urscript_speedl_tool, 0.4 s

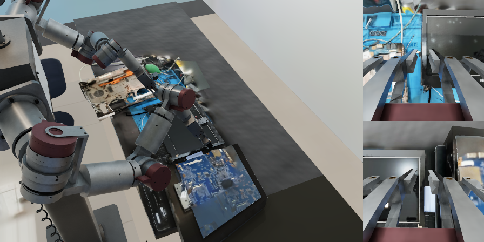R 103 995 886, 44 88 18, 38 0 -92, 26. L -95 995 1168, 45 87 19, 39 -1 -92, 25. Camera 1054, 0 70 71, 100 0 0

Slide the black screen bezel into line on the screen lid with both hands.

speedl(in_tool([0.000, -0.001, -0.135, 0.00, -0.01, 0.02]), a=5) # right
rq_move(102) # right
speedl(in_tool([-0.001, 0.001, -0.133, 0.00, 0.00, 0.04]), a=5) # left
rq_move(100) # left
